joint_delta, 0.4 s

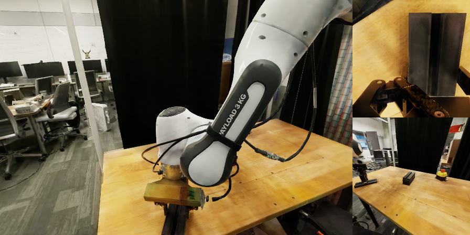R joints 9 20 21 -134 -16 152 87, 436 273 11, 1 0 -100, 69 72 1, 64. Camera 94 485 488, 78 -51 -35, -56 -83 -4

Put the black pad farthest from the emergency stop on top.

R471409541500580413443460
